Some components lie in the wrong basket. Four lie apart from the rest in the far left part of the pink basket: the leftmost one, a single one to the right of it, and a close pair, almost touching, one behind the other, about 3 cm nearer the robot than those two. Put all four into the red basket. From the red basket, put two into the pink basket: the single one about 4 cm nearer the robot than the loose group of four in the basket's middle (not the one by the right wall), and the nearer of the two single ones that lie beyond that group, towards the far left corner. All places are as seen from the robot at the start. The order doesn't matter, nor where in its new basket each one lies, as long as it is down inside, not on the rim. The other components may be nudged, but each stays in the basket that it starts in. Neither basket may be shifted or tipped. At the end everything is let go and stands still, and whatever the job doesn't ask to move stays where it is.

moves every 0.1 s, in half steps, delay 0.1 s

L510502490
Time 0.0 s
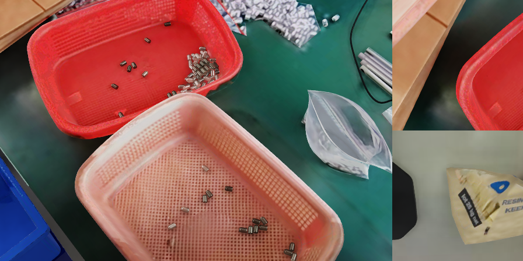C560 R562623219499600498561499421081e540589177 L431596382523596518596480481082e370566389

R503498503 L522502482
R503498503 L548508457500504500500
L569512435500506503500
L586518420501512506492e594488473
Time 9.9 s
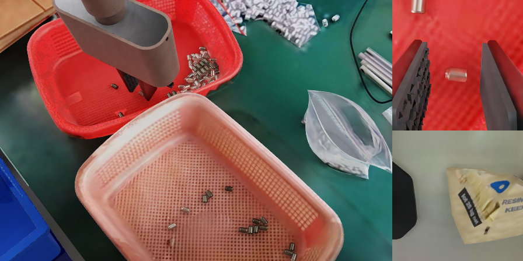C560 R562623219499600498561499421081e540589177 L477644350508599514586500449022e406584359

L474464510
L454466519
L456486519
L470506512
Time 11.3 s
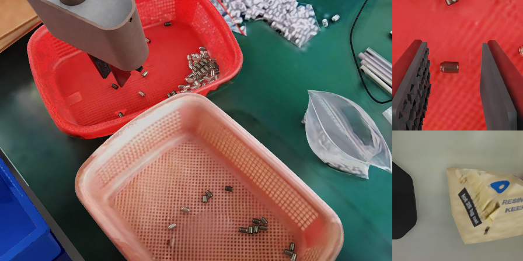C560 R562623219499600498561499421081e540589177 L468640353509599514586500449022e400585364

L495520503
L496520502
L500516500
L500512500
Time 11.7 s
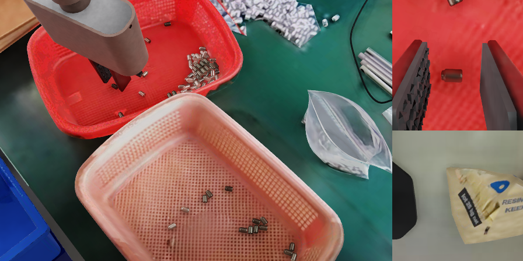C560 R562623219499600498561499421081e540589177 L468644354509599513586499449022e399587363

L500508500
L500506500
L500502500500500500495
L500500500500500500495
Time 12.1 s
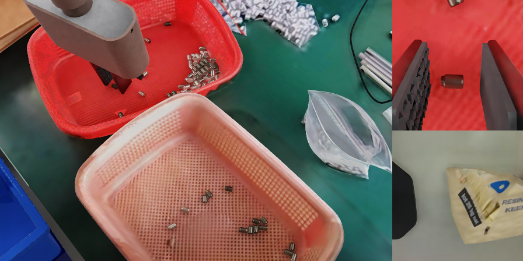C560 R562623219499600498561499421081e540589177 L468645354509599513586499449020e398587363

L500500500500500500493
L498500499500500500493
L500500500500500500493
L500500500500500500495
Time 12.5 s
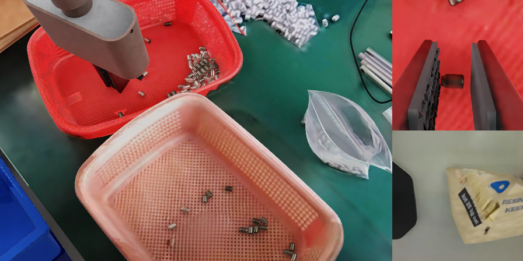C560 R562623219499600498561499421081e540589177 L468646354509599513586499449012e398587363

L500500500500500500495
L500500500500500500495
L500500500500500500495
L500500500500500500495
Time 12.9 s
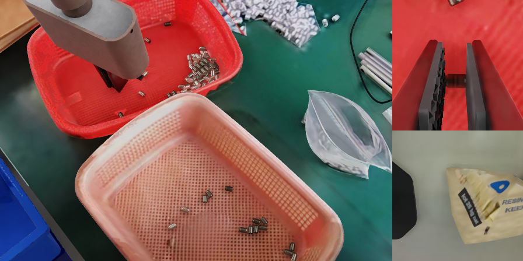C560 R562623219499600498561499421081e540589177 L468646354509599513586499449009e399587363

L500482500500500500495
L500466500500500500506
L504428493
L509394486
L524382461503506497500
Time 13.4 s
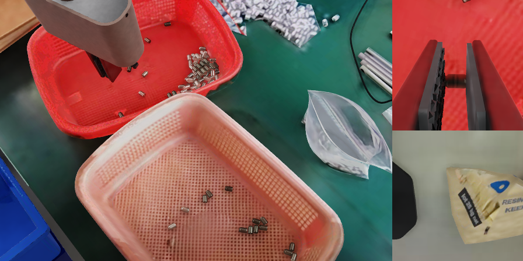C560 R562623219499600498561499421081e540589177 L466636354507599514586501449009e402583364

L535384435504510495500
L547416407507520495500
L554450392509528492500
L554500386509530492500
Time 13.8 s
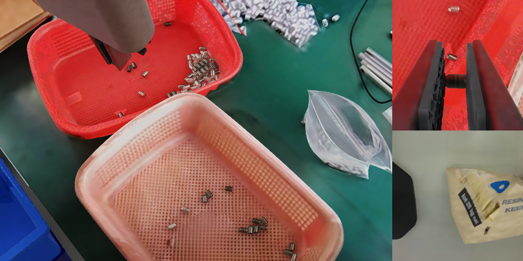C560 R562623219499600498561499421081e540589177 L476615336513598516579499439009e416574356

L551540390508528494500
L540584409505518497500
L528614430503508500500
L511614458
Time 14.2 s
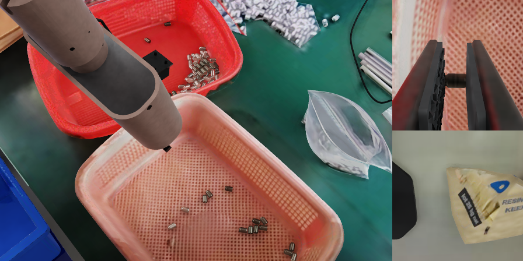C560 R562623219499600498561499421081e540589177 L485630318519596518571500429009e421578345

L502600478
L500568490
L500542497
L498524499
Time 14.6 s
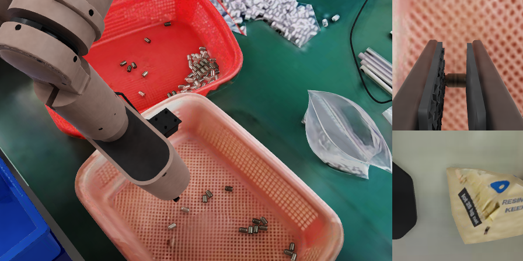C560 R562623219499600498561499421081e540589177 L486645315518597518571500429009e418586341

L498514499e487520487
L500510500500500500514e489520486
L498510496498500499514
L498506499500500500507
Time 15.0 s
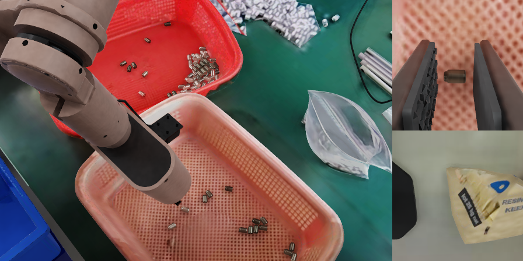C560 R562623219499600498561499421081e540589177 L485647316519596519570500429019e416588339

hold
hold
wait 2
L504484498
L510468498
